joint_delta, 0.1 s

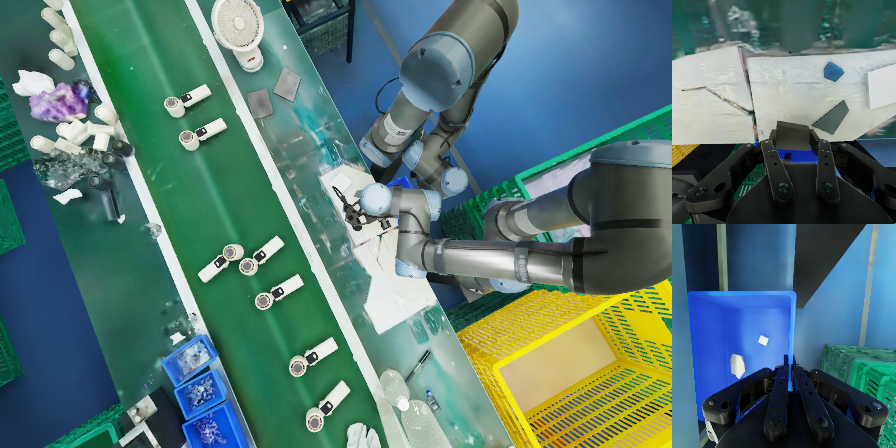R joints 24 -97 -162 -18 89 203, 46 -44 -62, 7 -10 -99, -100 -1 -7, 4. L joints -123 -93 -131 -54 85 -32, 221 -51 53, -17 0 -99, -2 -100 0, 53. Camera 434 58 1071, -6 -13 -99, -90 44 0

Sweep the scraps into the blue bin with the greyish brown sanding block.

R500500500500500500496 L460416617465517593460
